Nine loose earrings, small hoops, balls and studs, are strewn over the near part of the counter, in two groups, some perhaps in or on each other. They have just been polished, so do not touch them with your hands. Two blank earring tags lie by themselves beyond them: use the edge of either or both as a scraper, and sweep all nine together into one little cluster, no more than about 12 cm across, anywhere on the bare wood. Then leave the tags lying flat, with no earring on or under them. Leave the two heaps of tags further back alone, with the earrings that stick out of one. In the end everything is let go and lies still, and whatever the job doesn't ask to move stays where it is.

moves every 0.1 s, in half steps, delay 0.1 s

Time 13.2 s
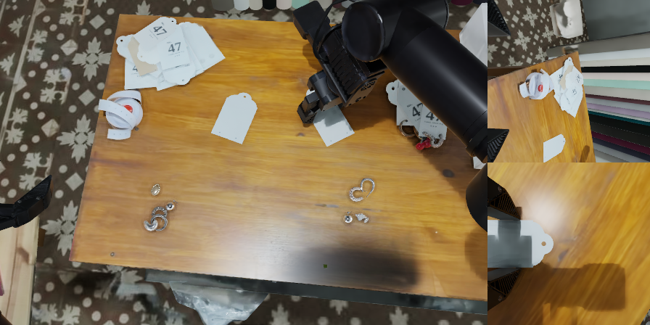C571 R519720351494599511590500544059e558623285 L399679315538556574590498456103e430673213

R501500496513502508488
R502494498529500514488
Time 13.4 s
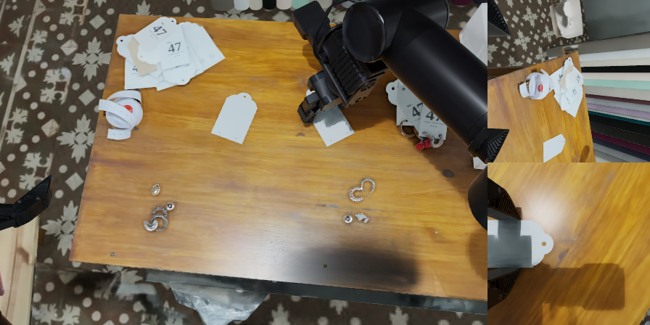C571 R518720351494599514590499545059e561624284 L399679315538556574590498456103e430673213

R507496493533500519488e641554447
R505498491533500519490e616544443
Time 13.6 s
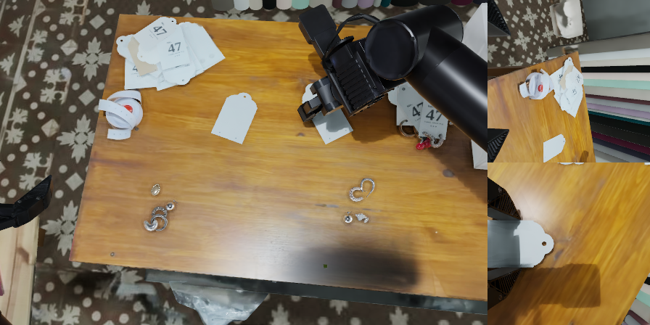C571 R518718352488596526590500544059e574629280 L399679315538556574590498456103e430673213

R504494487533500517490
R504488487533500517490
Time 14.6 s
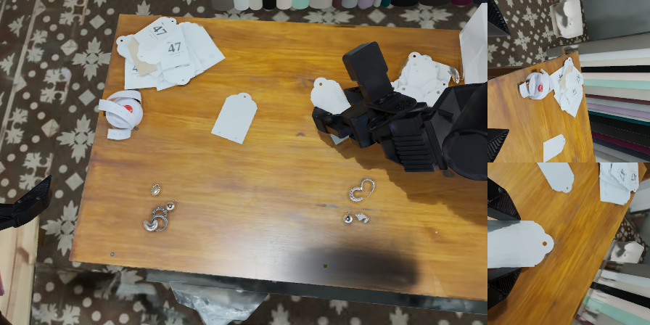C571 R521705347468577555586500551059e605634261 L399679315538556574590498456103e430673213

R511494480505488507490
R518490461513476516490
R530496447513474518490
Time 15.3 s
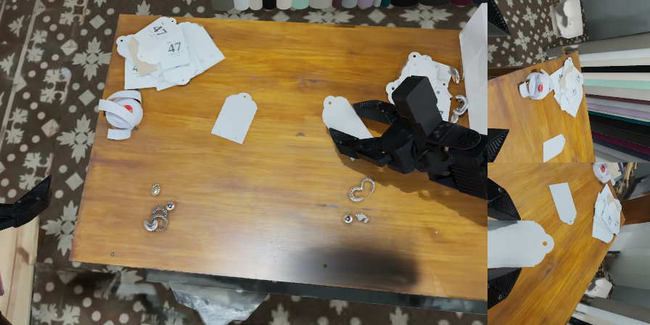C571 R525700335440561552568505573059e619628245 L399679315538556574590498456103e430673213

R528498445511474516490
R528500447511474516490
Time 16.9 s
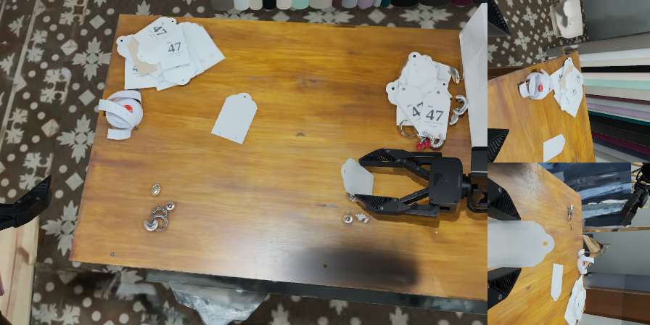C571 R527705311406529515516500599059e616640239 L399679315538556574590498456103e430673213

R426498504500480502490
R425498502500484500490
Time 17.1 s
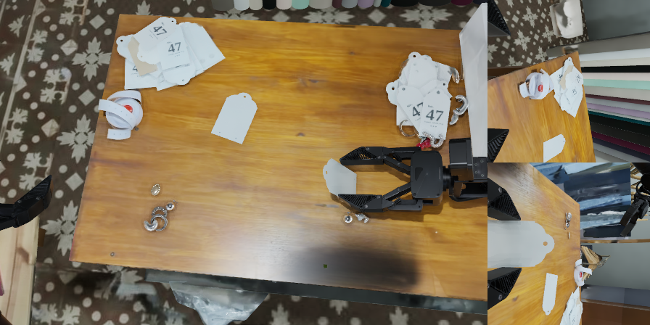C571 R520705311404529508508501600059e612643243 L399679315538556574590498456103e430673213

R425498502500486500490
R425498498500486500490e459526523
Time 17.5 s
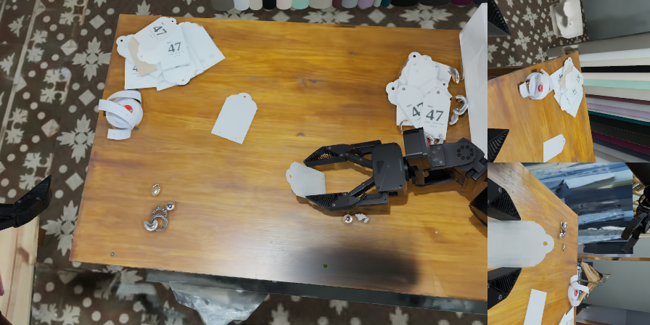C571 R505705310404529497497500600059e604647249 L399679315538556574590498456103e430673213

R426500496500494500490
R426496494500494502490
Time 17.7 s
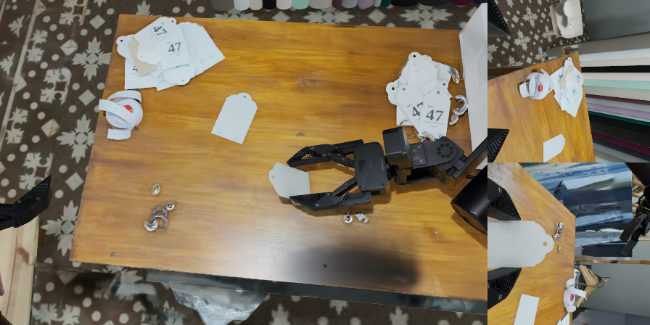C571 R498705310404529496495500600059e600649250 L399679315538556574590498456103e430673213

R424496494
R426500494500496500490
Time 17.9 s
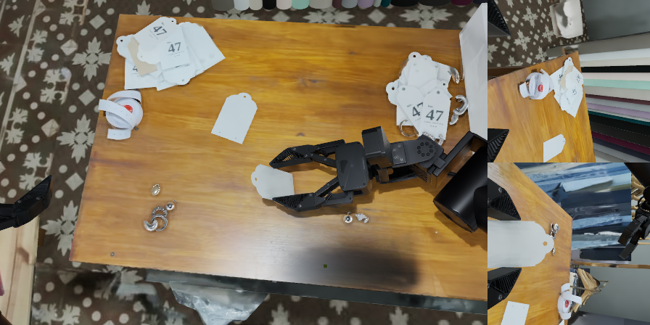C571 R491705310404529494494500600059e597650252 L399679315538556574590498456103e430673213

R425496490500494500490
R426496492
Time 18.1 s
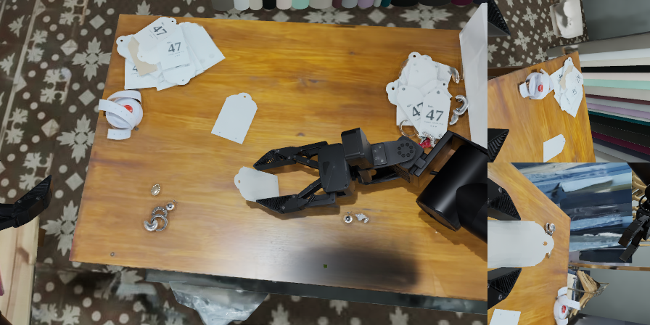C571 R483705309405529492492500600059e593651254 L399679315538556574590498456103e430673213

R426498492500496500490e453520510
R425498490500494500490e449522508
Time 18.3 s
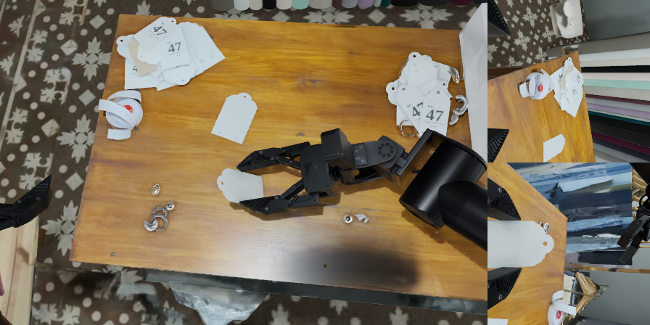C571 R476705308405529491491500600059e589653256 L399679315538556574590498456103e430673213

R424494492
R425498490498496502490
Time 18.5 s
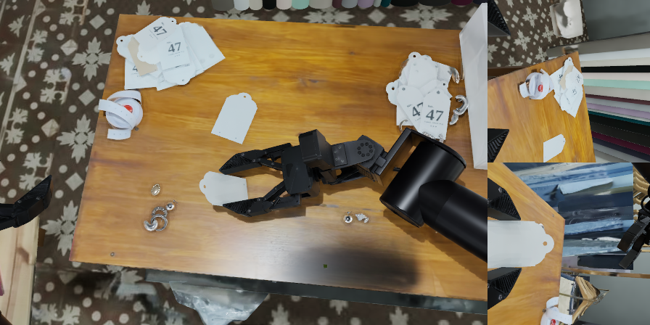C571 R469705307405529489489500599059e584654257 L399679315538556574590498456103e430673213

R427498488
R427500488500494500490
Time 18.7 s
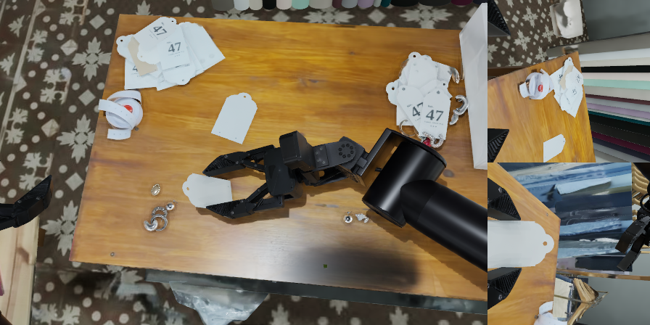C571 R462705306405529488488500599059e579656258 L399679315538556574590498456103e430673213

R427498488500494500490
R427498486500494500490
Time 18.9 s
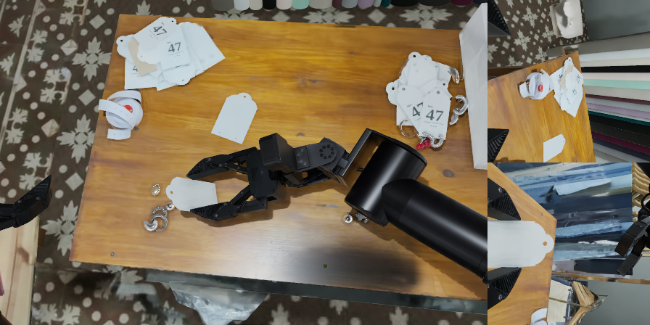C571 R454705305405529486486500599059e574656259 L399679315538556574590498456103e430673213

R426498484500494500490
R443500487500494500490
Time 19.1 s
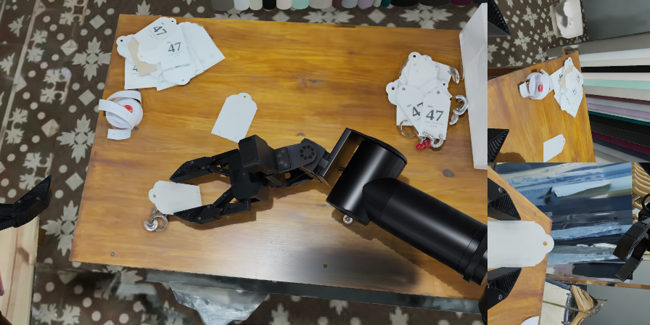C571 R447705303406529484484500599059e568657261 L399679315538556574590498456103e430673213

R460498492
R479500497
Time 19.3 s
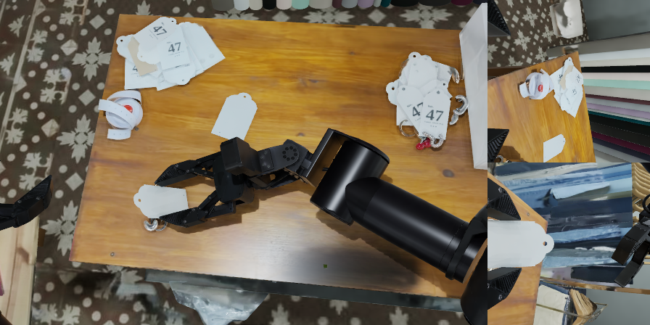C571 R442705302406529482482501598059e564657261 L399679315538556574590498456103e430673213

R486498498
R504490501
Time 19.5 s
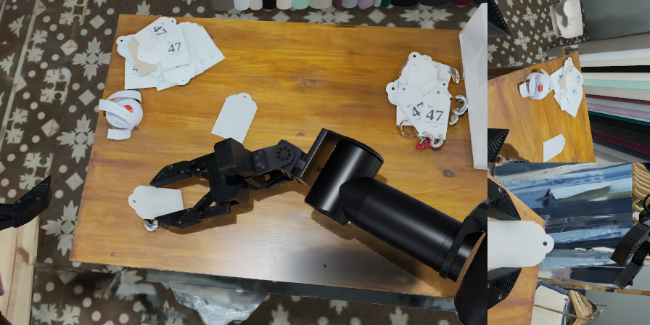C571 R440705302406529482481500598059e562656262 L399679315538556574590498456103e430673213

R519480503
R555456511500506502490
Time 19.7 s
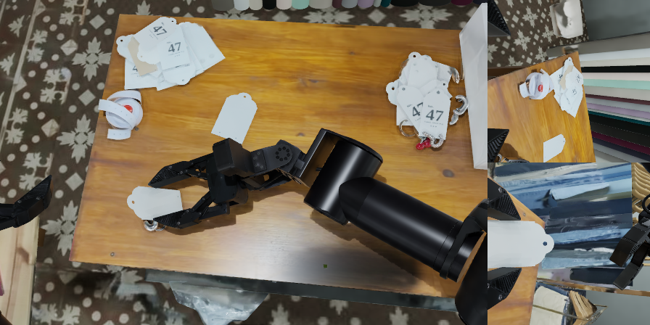C571 R441704301406529482481501598059e564656262 L399679315538556574590498456103e430673213

R582436517500512502490
R598430516502516500490
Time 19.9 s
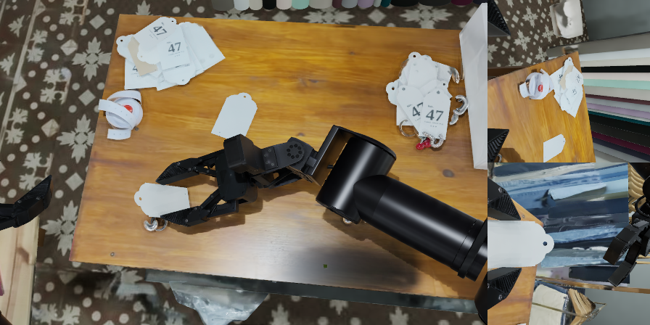C571 R447699302406529484484501599059e571655261 L399679315538556574590498456103e430673213

R595428509502516500490
R594428503500514502490
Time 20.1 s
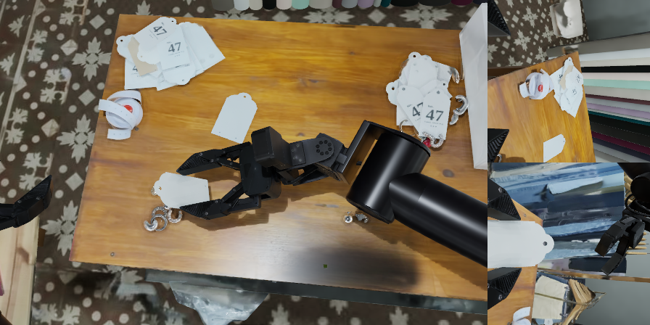C571 R456692304405529490489500599059e583653259 L399679315538556574590498456103e430673213

R596430503500514502490
R596430505500516500490
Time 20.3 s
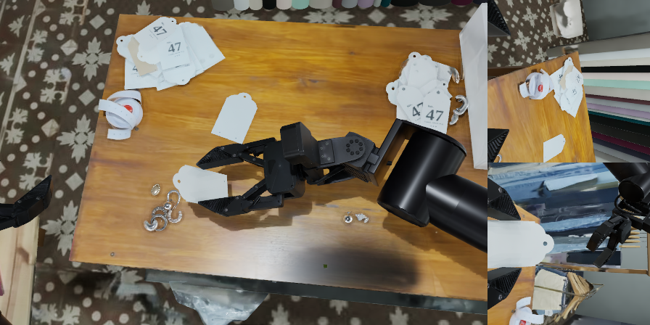C571 R466685304404529494494500600059e594649256 L399679315538556574590498456103e430673213

R596430505500516500490
R596430505500516500490
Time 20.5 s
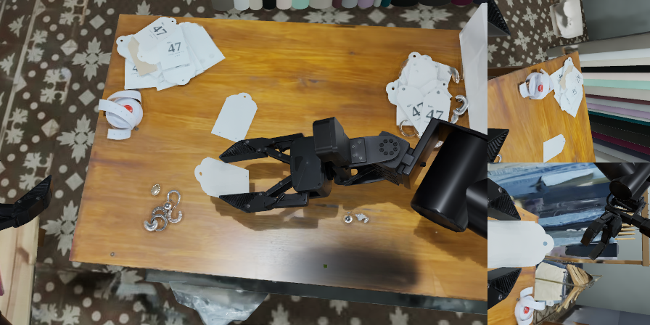C571 R475678305404529500500500600059e603644252 L399679315538556574590498456103e430673213

R598432504500516500490
R559460503502510500490e542474461
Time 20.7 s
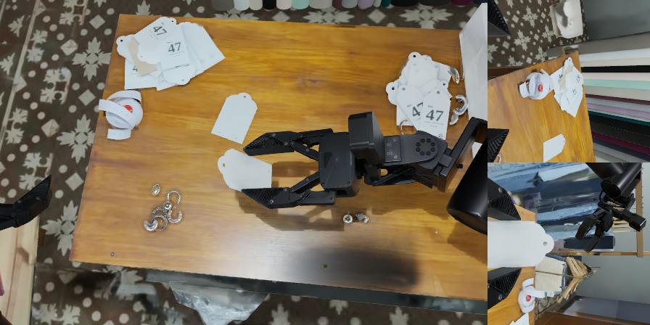C571 R485671305404528505506501600059e611639248 L399679315538556574590498456103e430673213

R520488501e511498482
R499500494
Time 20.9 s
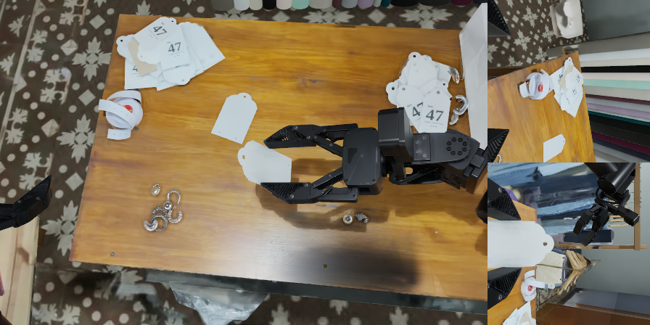C571 R490668306405529508509500600059e615636244 L399679315538556574590498456103e430673213

hold
hold
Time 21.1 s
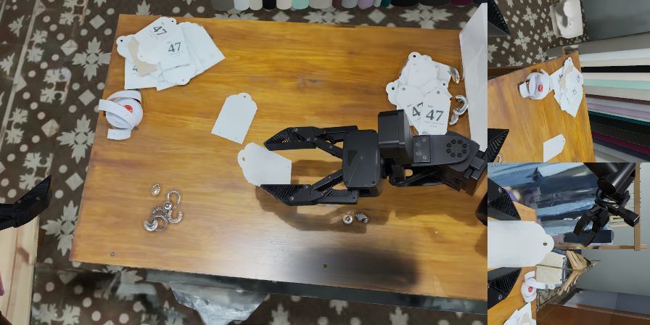C571 R490668306405529508508500600059e615637244 L399679315538556574590498456103e430673213

hold
R521514494498498500490
R543530489
R559544490500498500490
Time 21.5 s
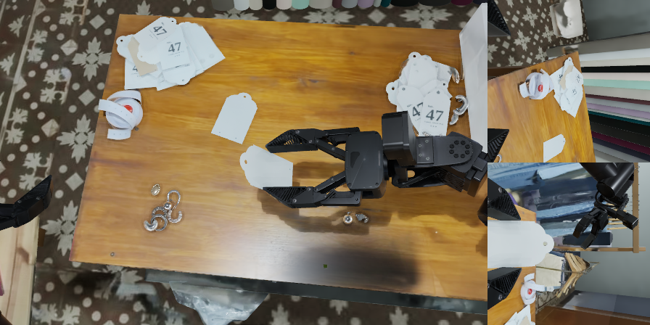C571 R492669305404528507507500600059e616636242 L399679315538556574590498456103e430673213

R559544486500496500490
R559546486
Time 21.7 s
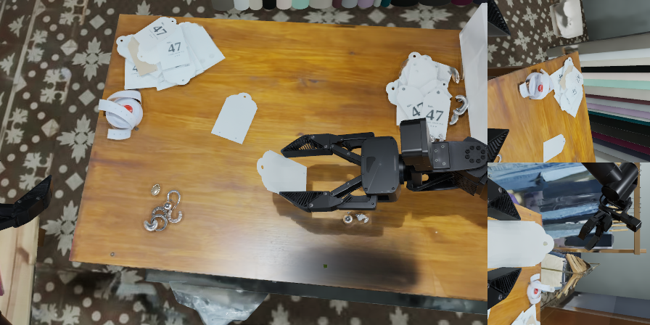C571 R498673304404528506506499600059e618636240 L399679315538556574590498456103e430673213

R559544486498498498490
R559546486498496498490
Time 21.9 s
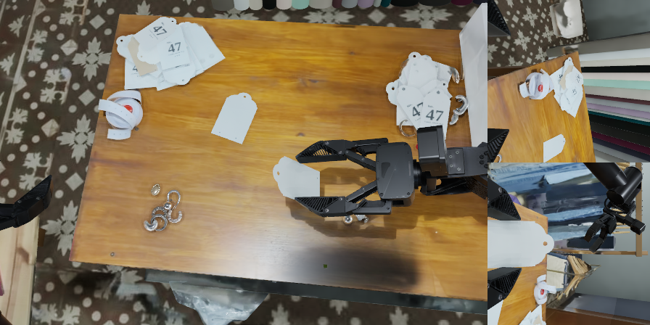C571 R503676302404528505505500600059e619635237 L399679315538556574590498456103e430673213

R557546489
R557546487498498500490
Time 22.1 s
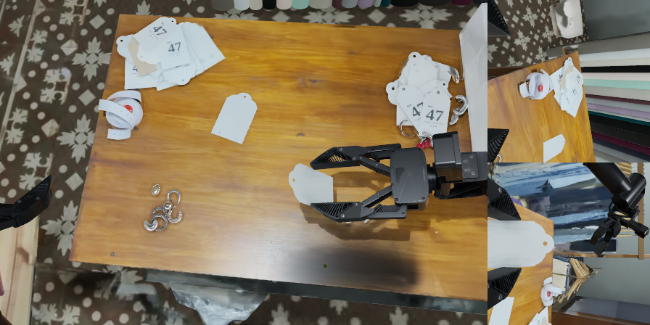C571 R509680301404528503503500600059e620635235 L399679315538556574590498456103e430673213

R558544484498496500490
R559544486
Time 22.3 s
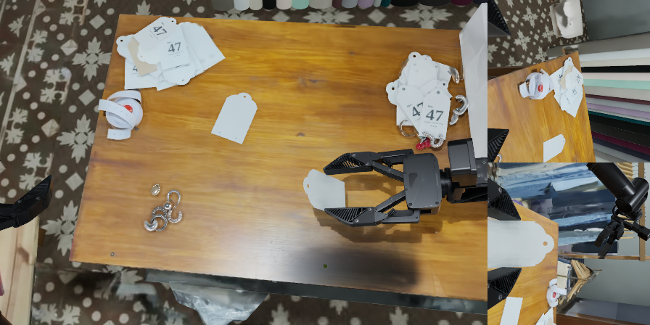C571 R514684300404527502502500600059e621635234 L399679315538556574590498456103e430673213

R559544486500498498490
R556548485498496498490
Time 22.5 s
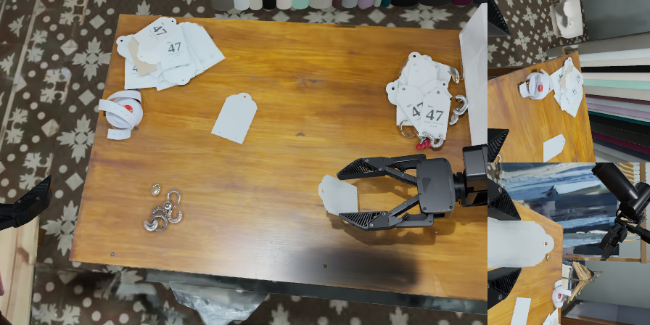C571 R520688298404527501501500600059e621635233 L399679315538556574590498456103e430673213

R555550487e492522485
R537556490e482534489
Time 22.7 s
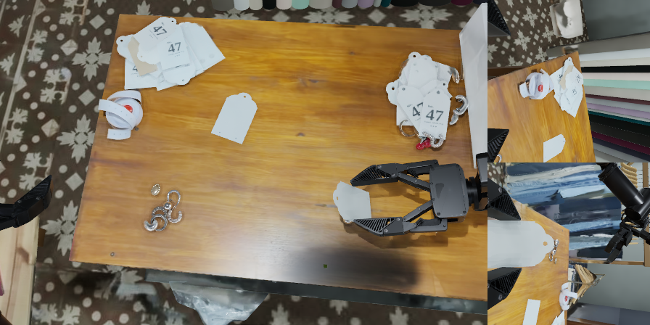C571 R526692297404528499499500600059e621636232 L399679315538556574590498456103e430673213

R521562494500500500490
R503552495
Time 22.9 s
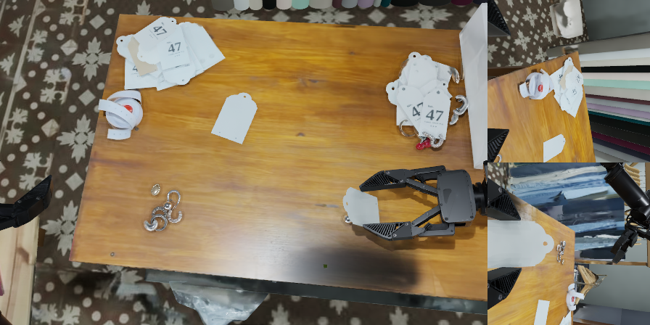C571 R529698296404528498499501600059e619639231 L399679315538556574590498456103e430673213

R492536499
R479520497
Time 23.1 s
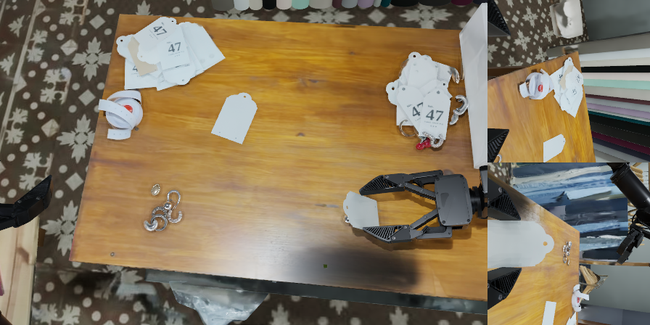C571 R529703296404528498499500600059e617642231 L399679315538556574590498456103e430673213

R471512499500502500490
R451504500500504500490
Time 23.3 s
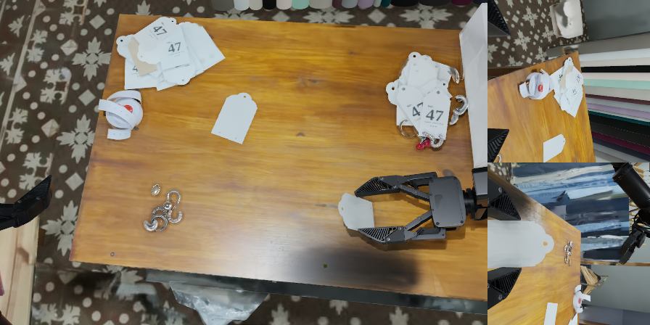C571 R527704296404528499499500600059e616644232 L399679315538556574590498456103e430673213

R433500499498506500490
R422498496498506502490
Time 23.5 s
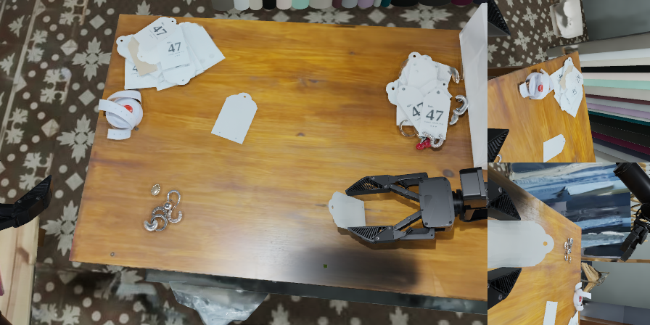C571 R522705297404528501502500600059e615645232 L399679315538556574590498456103e430673213

R424500496
R425500498500502502490
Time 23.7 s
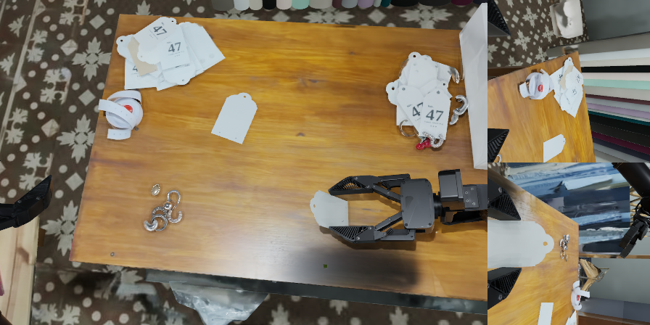C571 R515705297404528503504501600059e613646232 L399679315538556574590498456103e430673213

R425498502500504500490
R425498502
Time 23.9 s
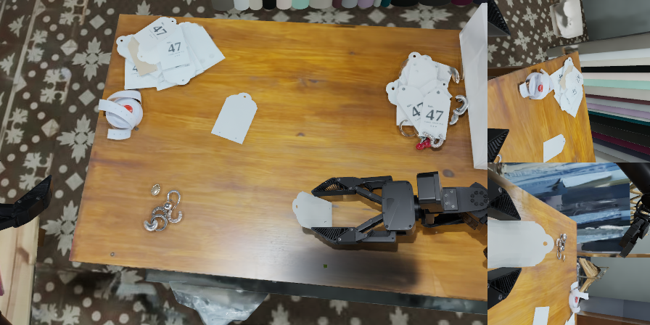C571 R508705297404528505505501600059e611648233 L399679315538556574590498456103e430673213

R425496502500502502490e466532503
R426496504e462534504
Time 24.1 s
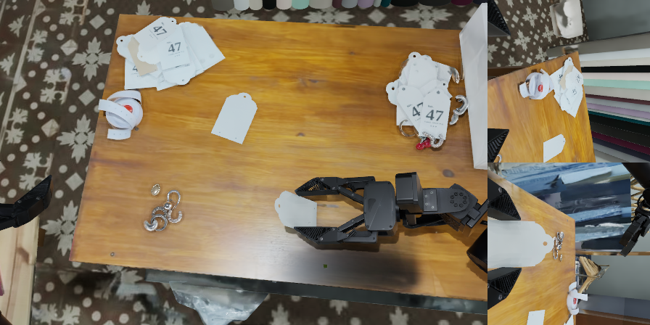C571 R500705297404529506506501600059e609650234 L399679315538556574590498456103e430673213

R426496504
R426496506
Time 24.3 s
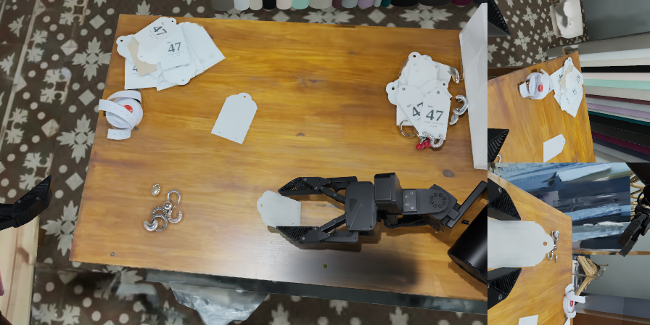C571 R493705298404528506507501600059e605654234 L399679315538556574590498456103e430673213

R426496504
R426496504
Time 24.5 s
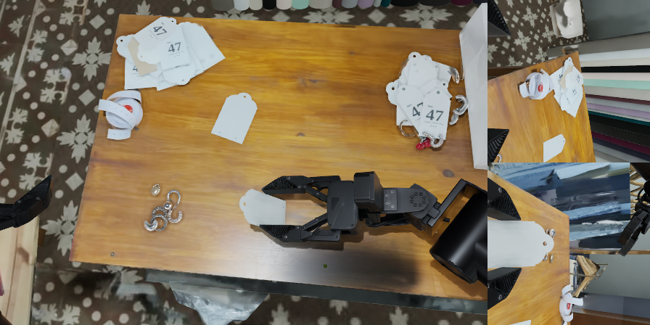C571 R486705299404528507507501600059e601656236 L399679315538556574590498456103e430673213

R426498504
R426498506
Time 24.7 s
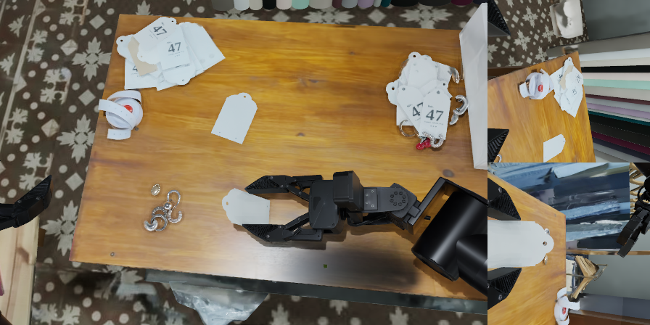C571 R479705299404528507507501600059e597658238 L399679315538556574590498456103e430673213

R426498506
R428498506
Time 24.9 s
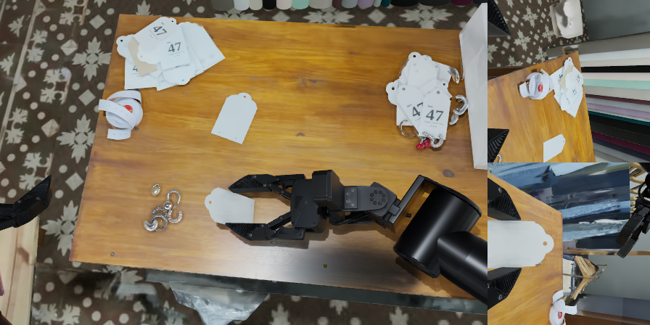C571 R471705300404528507507501600059e593660240 L399679315538556574590498456103e430673213

R428498504e445522511
R426498504e441520512
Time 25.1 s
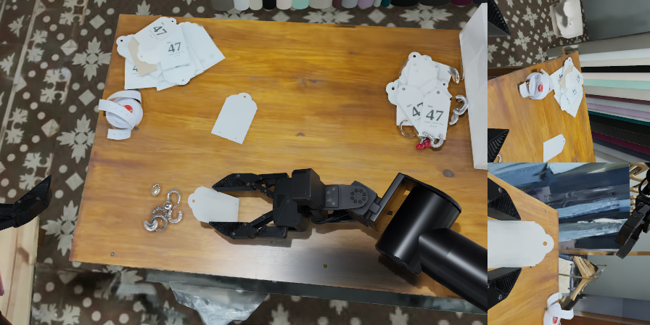C571 R464705300404528506507501600059e588662242 L399679315538556574590498456103e430673213

R426496504
R428500506
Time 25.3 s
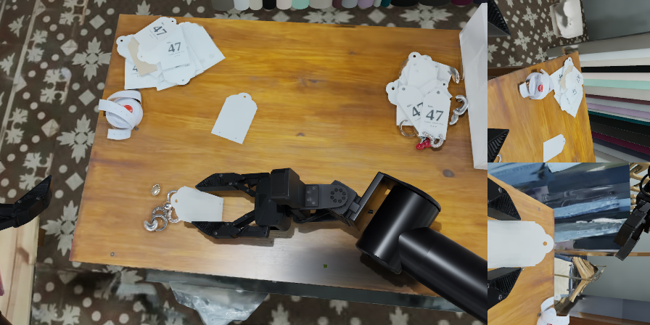C571 R457705300404528506507501600059e582664243 L399679315538556574590498456103e430673213

R428498506
R444498503
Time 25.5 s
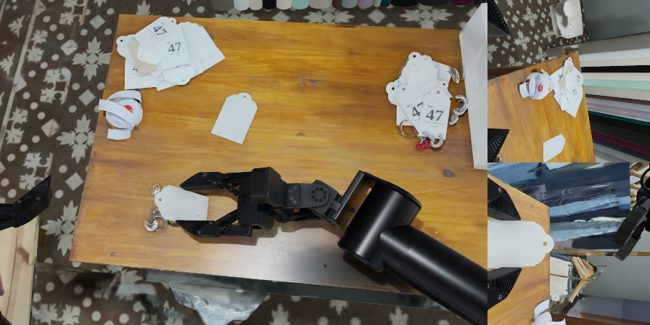C571 R450705301404527506507501600059e577665244 L399679315538556574590498456103e430673213

R460498502
R478502504
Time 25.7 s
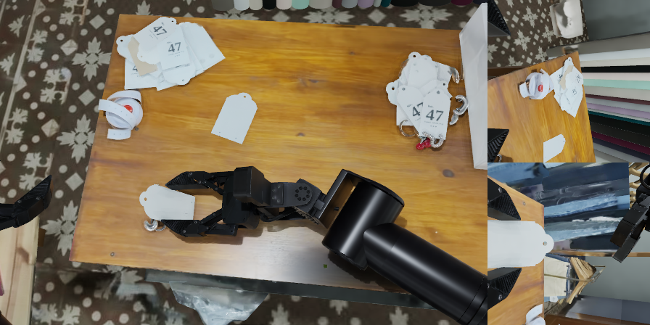C571 R445705301404527506507501600059e573665246 L399679315538556574590498456103e430673213

R484502503
R504492501
